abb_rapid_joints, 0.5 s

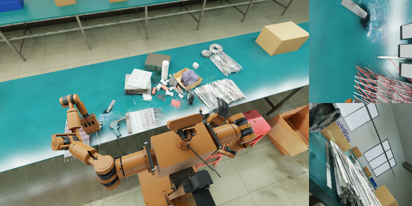R joints 95 -79 -133 -71 -123 121 143, 331 -435 144, 94 -1 -35, 1 100 -1, 114, tips -129 -30 147, -227 -162 111, -203 -195 109, -176 -221 95. L joints -154 -49 -52 55 -57 -128 -4, 546 582 117, 93 17 -31, -8 -74 -67, 93, tips -133 47 138, -185 152 124, -160 182 123, -132 206 111. Camera -209 223 1281, 53 -17 -83, -30 -95 1
T_ROB_R: MoveAbsJ [94.7,-78.6,-133.5,-71.0,-122.7,120.8,142.8], vmax, fine, tool0;
T_ROB_R: g_MoveTo 114.0;
T_ROB_R: Set_thumb [-129.1,-29.8,147.3];
T_ROB_R: Set_index [-226.5,-162.4,110.8];
T_ROB_R: Set_middle [-203.3,-194.7,108.5];
T_ROB_R: Set_ring [-176.1,-220.9,95.2];
T_ROB_L: MoveAbsJ [-154.1,-48.8,-52.3,54.9,-57.2,-128.1,-3.7], vmax, fine, tool0;
T_ROB_L: g_MoveTo 92.6;
T_ROB_L: Set_thumb [-132.5,46.9,138.2];
T_ROB_L: Set_index [-184.5,152.1,123.6];
T_ROB_L: Set_middle [-160.2,181.8,122.7];
T_ROB_L: Set_ring [-132.1,205.6,111.1];

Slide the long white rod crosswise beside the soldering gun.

T_ROB_R: Set_middle [-202.9,-194.4,108.9];
T_ROB_L: MoveAbsJ [-154.2,-49.7,-52.4,53.8,-56.7,-128.0,-4.1], vmax, fine, tool0;
T_ROB_L: g_MoveTo 91.7;
T_ROB_L: Set_thumb [-132.4,46.3,138.5];
T_ROB_L: Set_index [-184.1,151.8,123.8];
T_ROB_L: Set_middle [-159.8,181.5,122.9];
T_ROB_L: Set_ring [-131.7,205.2,111.3];
